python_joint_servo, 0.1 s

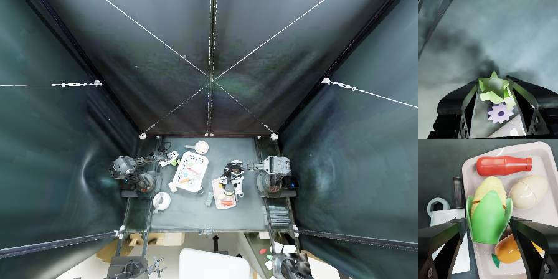R joints -11 10 28 32 67 -114, -46 -147 69, -52 -10 -85, 2 99 -13, 47. L joints 42 -7 57 19 30 -100, 186 296 24, 23 -5 -97, 56 -81 17, 38. Camera -231 25 1269, 44 -2 -90, -1 -100 2
right.servo_j([-0.200, 0.181, 0.486, 0.566, 1.167, -1.995])
right.gripper.move(0.047)
left.servo_j([0.740, -0.125, 1.000, 0.324, 0.516, -1.738])
left.gripper.move(0.038)

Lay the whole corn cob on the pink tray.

right.servo_j([-0.187, 0.187, 0.502, 0.562, 1.168, -1.988])
right.gripper.move(0.003)
left.gripper.move(0.000)
